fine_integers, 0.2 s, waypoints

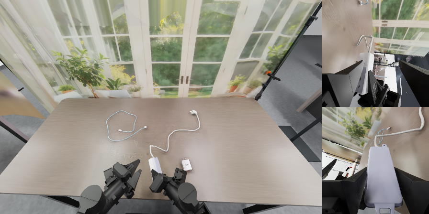R 288 17 99, 69 67 -26, 16 -50 -85, 46. L 290 91 148, 81 -58 -12, 15 -1 99, 72. Camera 92 -4 693, 72 2 -70, 4 -100 1
28758,1657,9928,-19110,3061,-8880,4649,29045,9111,14779,15120,8560,6440,7240

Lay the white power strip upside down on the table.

29637,1511,8672,-20208,1901,-10092,3354,29515,9868,15025,15007,8709,6664,7223
